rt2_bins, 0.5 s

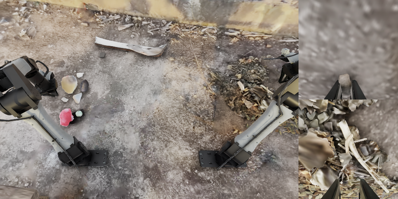R 331 -613 142, 1 -2 -100, 15 -99 2, 22. L 331 544 18, -1 0 -100, 34 -94 -1, 13. Camera -70 0 733, 46 2 -89, 1 -100 -2

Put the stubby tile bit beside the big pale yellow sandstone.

0 128 128 128 128 128 128 197 129 128 129 129 128 128 182
